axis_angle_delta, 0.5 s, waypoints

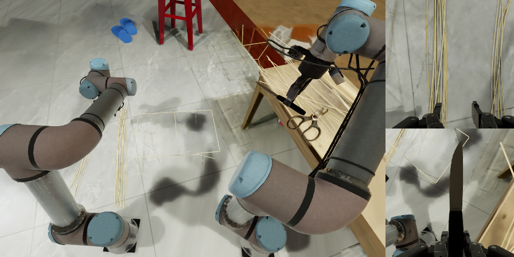R 391 -349 509, -17 20 -97, 69 -68 -26, 24. L 576 458 168, -13 14 -98, -19 97 16, 45. Camera -98 -16 1043, 56 1 -83, 3 -100 0

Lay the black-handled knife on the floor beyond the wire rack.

right position: 14.7 17.8 -9.6; rotation: -0.85 -0.53 -0.08 6.2; gripper: 0.0
left rotation: 0.06 -0.99 -0.15 0.1; gripper: 4.5
